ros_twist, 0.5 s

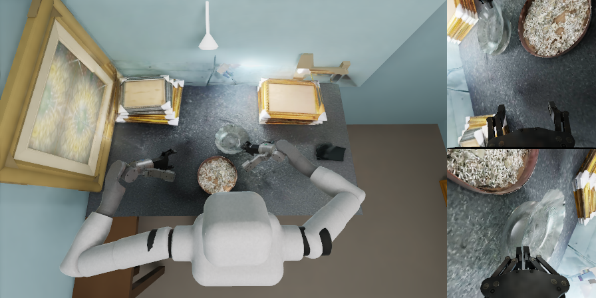R 441 -69 87, 33 62 -71, 49 53 69, 3. L 351 278 198, 38 -55 -74, -77 25 -58, 72. Camera 58 34 1259, 31 0 -95, -2 -100 -1

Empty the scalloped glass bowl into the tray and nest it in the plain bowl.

right_twist: {linear: {x: 0.027, y: -0.014, z: -0.014}, angular: {x: -0.06, y: -0.14, z: -0.02}}
right_gripper: {position: 0.000}
left_twist: {linear: {x: 0.000, y: 0.000, z: 0.000}, angular: {x: 0.00, y: 0.00, z: 0.00}}
left_gripper: {position: 0.072}
